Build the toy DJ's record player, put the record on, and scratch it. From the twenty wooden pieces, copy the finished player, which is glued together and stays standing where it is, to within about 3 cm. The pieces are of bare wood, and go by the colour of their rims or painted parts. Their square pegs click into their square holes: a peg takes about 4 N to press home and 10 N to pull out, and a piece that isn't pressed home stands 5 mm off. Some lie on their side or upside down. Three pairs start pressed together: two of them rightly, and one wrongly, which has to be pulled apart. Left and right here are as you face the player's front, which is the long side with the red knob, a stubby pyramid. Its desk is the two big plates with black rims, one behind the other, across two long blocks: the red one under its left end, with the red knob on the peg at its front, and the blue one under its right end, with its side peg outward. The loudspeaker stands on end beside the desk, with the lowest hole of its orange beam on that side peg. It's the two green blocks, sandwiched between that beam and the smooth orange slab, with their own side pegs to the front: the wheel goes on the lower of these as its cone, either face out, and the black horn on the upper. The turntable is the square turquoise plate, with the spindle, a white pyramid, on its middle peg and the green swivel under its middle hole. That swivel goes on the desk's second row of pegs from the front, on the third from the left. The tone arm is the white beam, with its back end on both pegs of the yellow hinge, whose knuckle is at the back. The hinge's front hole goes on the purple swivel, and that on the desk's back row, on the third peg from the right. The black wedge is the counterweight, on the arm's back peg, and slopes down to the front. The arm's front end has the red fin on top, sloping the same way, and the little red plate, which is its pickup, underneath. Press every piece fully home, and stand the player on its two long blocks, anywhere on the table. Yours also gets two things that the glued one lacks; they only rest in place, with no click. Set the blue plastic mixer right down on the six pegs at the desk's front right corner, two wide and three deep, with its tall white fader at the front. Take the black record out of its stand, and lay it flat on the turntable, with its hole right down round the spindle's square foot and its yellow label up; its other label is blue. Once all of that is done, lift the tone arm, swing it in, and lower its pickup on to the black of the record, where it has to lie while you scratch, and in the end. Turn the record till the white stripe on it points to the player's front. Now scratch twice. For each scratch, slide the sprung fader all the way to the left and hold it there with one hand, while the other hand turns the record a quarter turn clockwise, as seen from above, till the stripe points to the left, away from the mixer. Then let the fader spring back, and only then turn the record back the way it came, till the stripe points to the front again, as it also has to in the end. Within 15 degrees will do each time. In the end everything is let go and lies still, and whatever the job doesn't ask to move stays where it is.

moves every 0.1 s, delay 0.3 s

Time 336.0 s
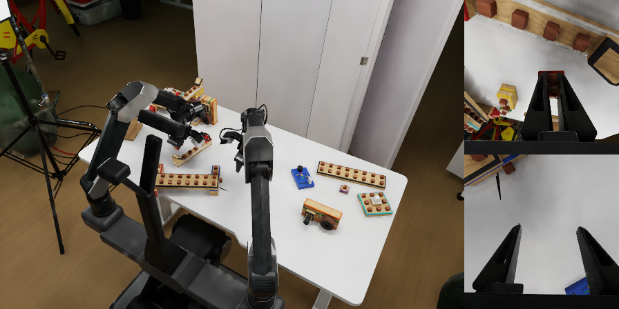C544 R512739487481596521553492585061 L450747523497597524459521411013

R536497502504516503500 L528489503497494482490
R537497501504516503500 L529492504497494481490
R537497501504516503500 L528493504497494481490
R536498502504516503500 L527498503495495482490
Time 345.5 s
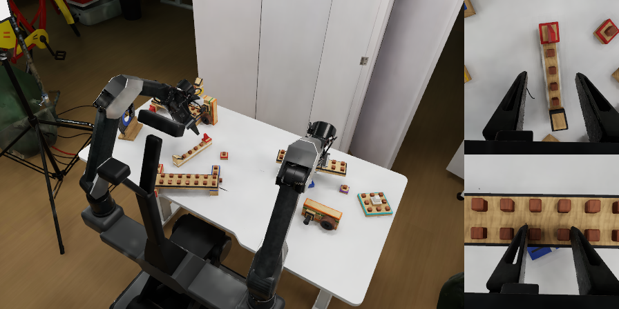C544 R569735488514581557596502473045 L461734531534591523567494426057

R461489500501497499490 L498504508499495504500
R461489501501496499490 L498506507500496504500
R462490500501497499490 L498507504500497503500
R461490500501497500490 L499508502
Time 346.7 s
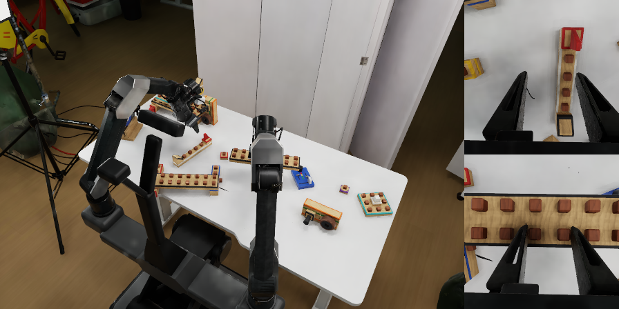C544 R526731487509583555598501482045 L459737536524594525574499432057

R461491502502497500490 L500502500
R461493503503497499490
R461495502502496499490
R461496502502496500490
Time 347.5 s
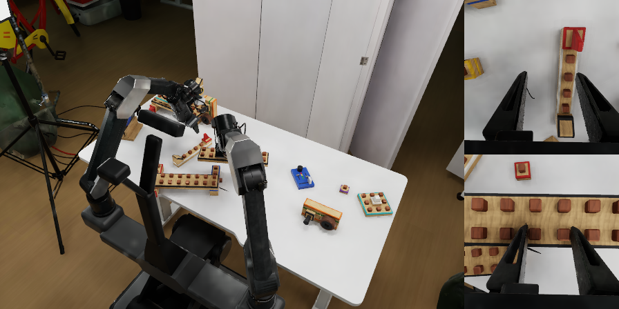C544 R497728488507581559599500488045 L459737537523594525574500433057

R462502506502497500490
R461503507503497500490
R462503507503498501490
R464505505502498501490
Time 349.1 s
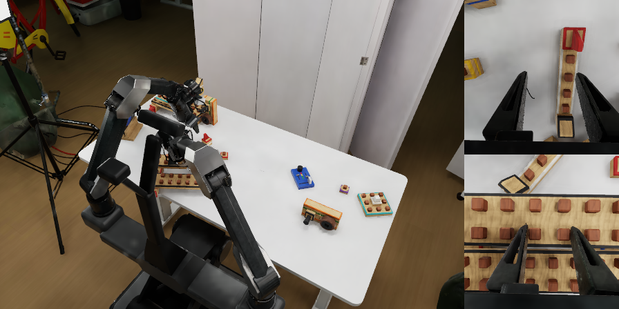C544 R458739491503578562600499495045 L459738537523594525574500433057

R498503497
R500503497
R499501497
R499497498
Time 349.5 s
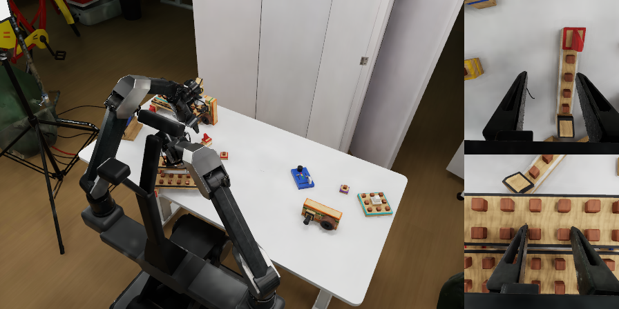C544 R456742491503578563600500496045 L459738537523594525574500433057

R499496499
R500496499
R500496499
R499496499
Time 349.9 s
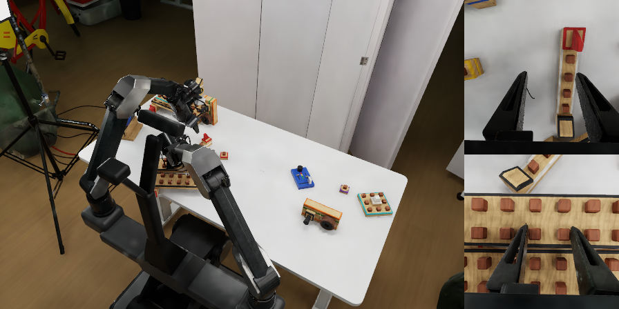C544 R456743490503578563600500495045 L459738537523594525574500433057

R499496500
R499496500
R500497500
R500497500
R500497500
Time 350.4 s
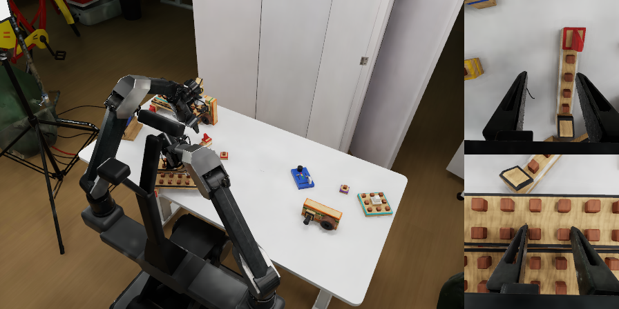C544 R456743490503578563600500495045 L459738537523594525574500433057

R500499501
hold
hold
R499502499501499501490
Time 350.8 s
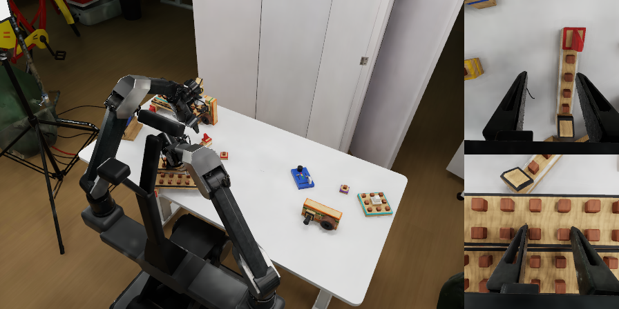C544 R456742490503577563600500495045 L459738537523594525574500433057

R499504497
R500504495
R499503497
R499503499
R500504499
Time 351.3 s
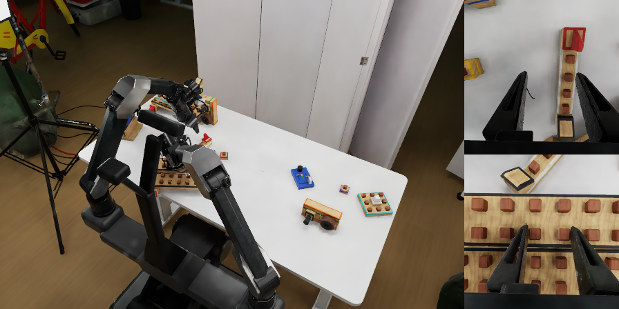C544 R456743489502577564600501496045 L459738537523594525574500433057

R500505498499499500490
R501506498
R501505499
R501505499
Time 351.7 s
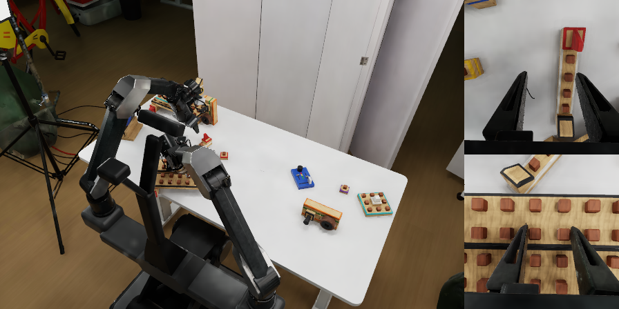C544 R456743489502576565600501496045 L459738537523594525574500433057

R501504499
R501504499
R501504499
R501503500
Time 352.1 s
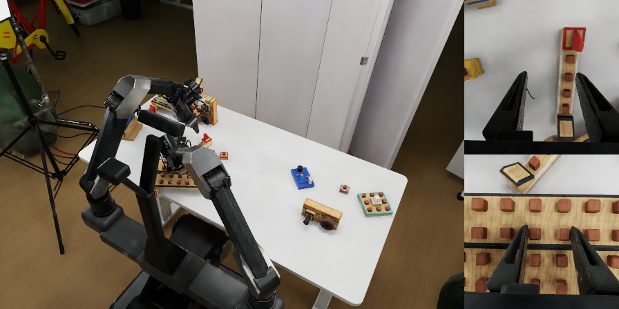C544 R456744489501576565600501496045 L459738537523594525574500433057

R501503500
R500502499
hold
hold
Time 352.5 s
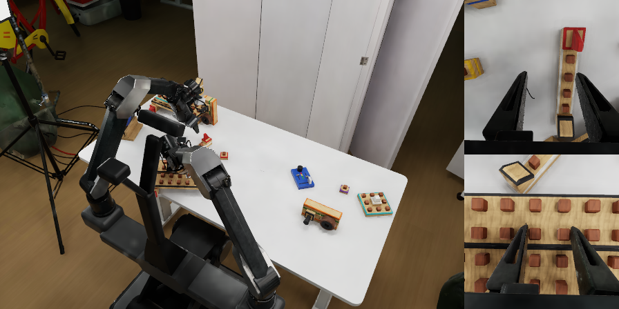C544 R456744489501577564600501496045 L459738537523594525574500433057

R501504498499500499490
R502508497498500498490
R503511496497499498490
R503512495496499498490
R503514493496500498490
R503518492495499497490
R504521491494499497490
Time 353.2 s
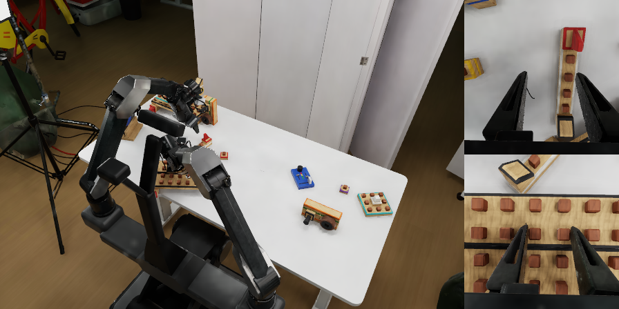C544 R456745489501577564600501497045 L459738537523594525574500433057

R506524490493500497490
R506527489492499496490
R506530487491499495490
R507533485490499495490
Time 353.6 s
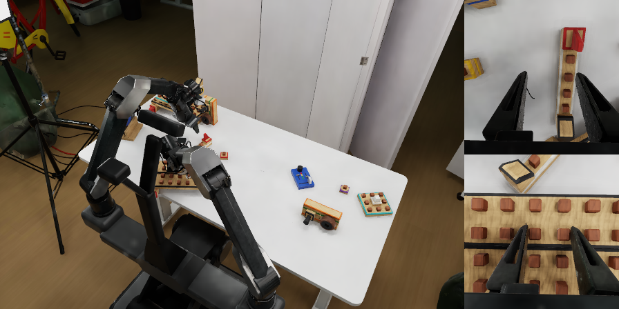C544 R456745489501576565600501497045 L459738537523594525574500433057

R509536484489499495490
R510539482488499494490
R510542480487499493490
R511544479486499492490
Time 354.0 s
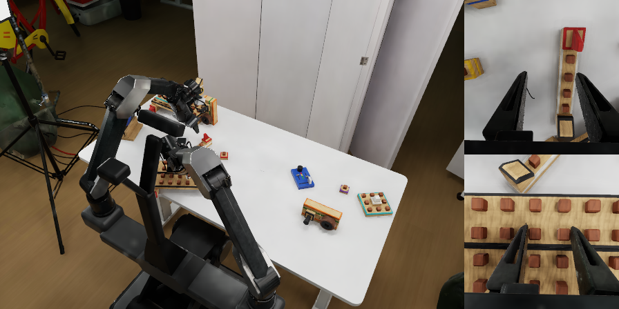C544 R456745488501576565600501497045 L459738537523594525574500433057

R513547478485499492490
R514550476484499491490
R515553474483499491490
R515554473482499490490
R517557471481499490490
R518560469480499489490
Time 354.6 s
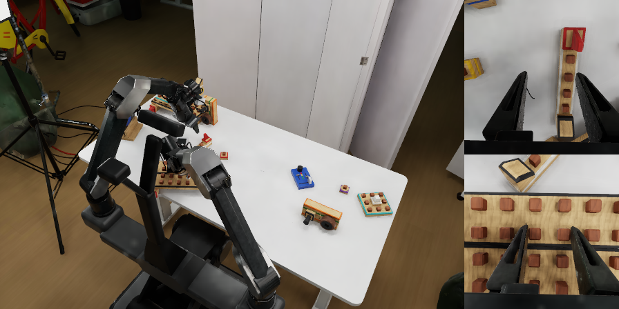C544 R456745488501576565600501498045 L459738537523594525574500433057

R519563467479499488490
R519562468479499489490
R519562468479499489490
R519562468479499489490
R519562468479499488490
R519562468479499488490
R519562468479499489490
R519562468479499489490
R519562468479499488490
R518562468479499488490
R519562468479499489490
R519562468479499489490
R519562468479499488490
R519562468479499488490
R500500500500500500490
hold
R502507497
R502508497
R502509497
R502512495496500498490
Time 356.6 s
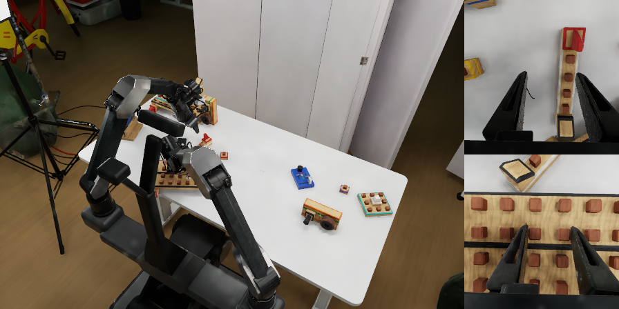C544 R456745488500576565600502498045 L459738537523594525574500433057

R503515494495500497490
R504518492494500497490
R505521491493499497490
R506524489492499496490
R507527488491500496490
R507530486490499495490
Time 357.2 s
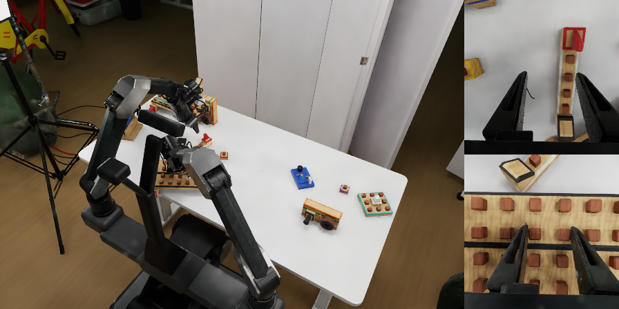C544 R456745488500577564600502498045 L459738537523594525574500433057

R508533485489499494490
R509537483487499494490
R510540482486499493490
R511543480486499493490
R511544479486499493490
R512547477485499492490
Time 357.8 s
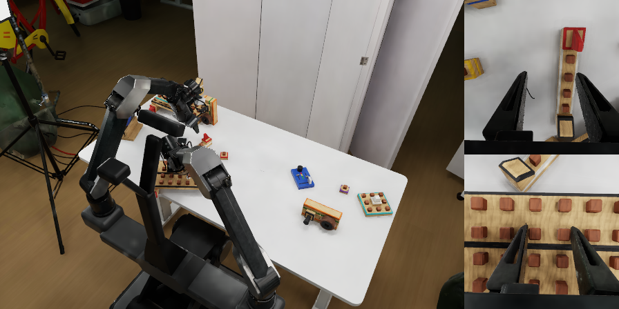C544 R456745488500577564600502498045 L459738537523594525574500433057

R513549475483499492490
R515552473482499491490
R516555471481499490490
R517558470480499490490
R518561468479499489490
R519564465478499489490
R519563466478499489490
R519563466478499489490
R519563466478499488490
R519563466479499488490
R519563466479499488490
R519563466479499488490
R519563466479499489490
R519563466478499488490
R519563466478499488490
R519563466479499488490
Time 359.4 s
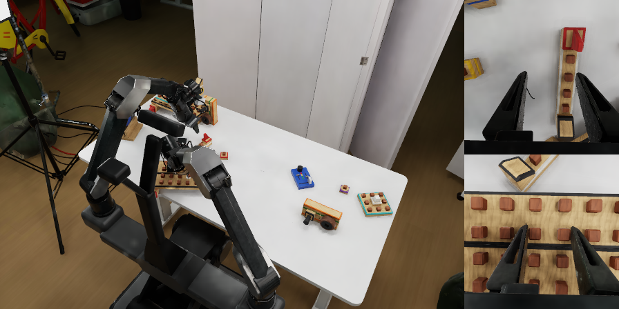C544 R456745488500577563600502498045 L459738537523594525574500433057

R519563466479499488490
R519563466479499488490
R519563466479499488490
R500500500500500500490
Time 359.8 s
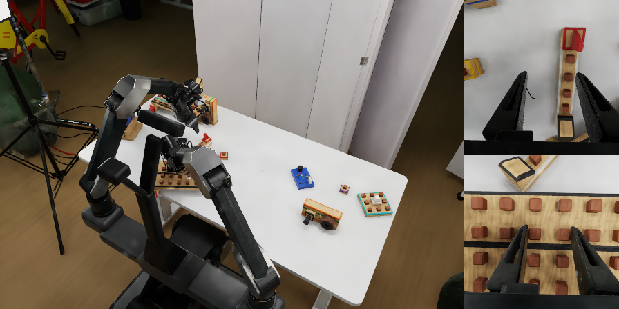C544 R456745488500577563600502498045 L459738537523594525574500433057

hold
R502506497
R502506497
R501503498499500499514
R500499499500500500509
R500499500500500500506
R499496504
R499496507
R499497509
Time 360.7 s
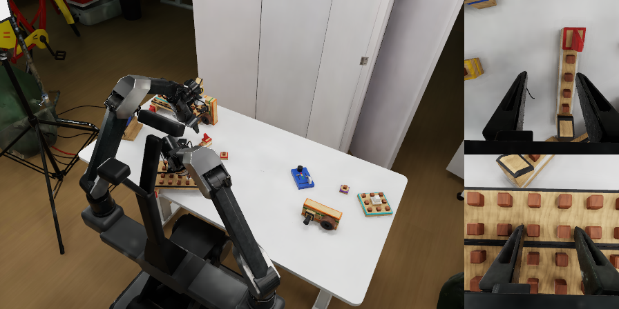C544 R456746488500578562600501498054 L459738537523594525574500433057

R499498513
R500499514
R501503509500501500500
R503506503499501499500
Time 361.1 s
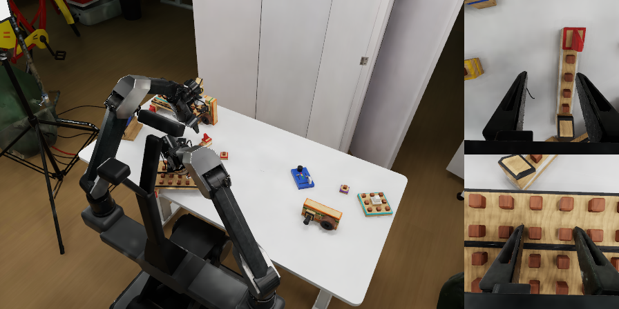C544 R456746489500579562600501499053 L459738537523594525574500433057

R503509500498501499500
R504513499498500499500
R505516498497500498500
R505519496496501498500
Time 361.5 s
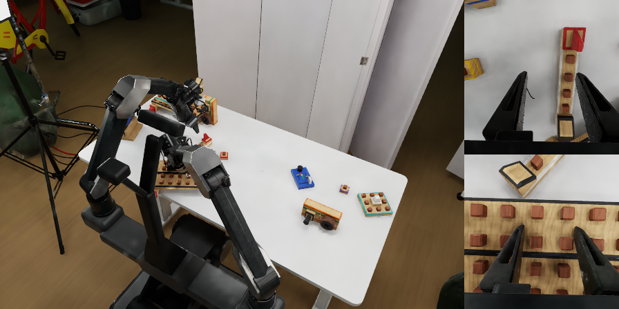C544 R455746491500579562600501499053 L459738537523594525574500433057

R506522495495501497500
R507526494494500497500
R507529492493500496500
R508531491492501496500
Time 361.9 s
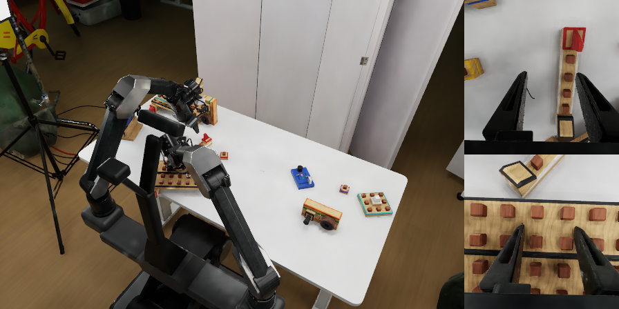C544 R455746491500578562600501499053 L459738537523594525574500433057

R509534490491501495500
R510537488490501495500
R511540486489500494500
R512542484488500494500
